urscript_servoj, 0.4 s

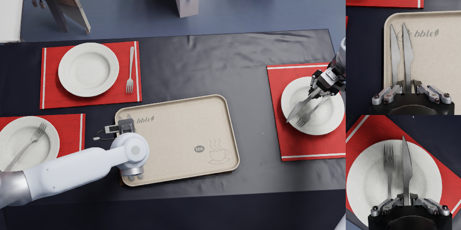R joints -140 -46 66 50 19 41 -55, 557 -481 53, 1 10 -99, 81 58 7, 14. L joints -20 -48 77 -109 -146 10 -68, 442 119 22, 26 1 -97, 4 -100 0, 21. Camera 103 38 1225, 35 -4 -93, -12 -99 0
servoj([-2.4421, -0.7992, 1.1519, 0.8657, 0.3402, 0.7144, -0.9683]) # right
rq_move(216) # right
servoj([-0.3522, -0.8448, 1.3415, -1.9003, -2.5438, 0.1821, -1.1931]) # left
rq_move(196) # left

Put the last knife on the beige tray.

servoj([-2.3228, -0.7326, 1.1578, 0.9840, 0.4300, 0.5855, -1.0549]) # right
rq_move(255) # right
servoj([-0.4060, -0.7232, 1.3201, -1.9640, -2.5887, 0.2007, -1.2183]) # left
rq_move(126) # left
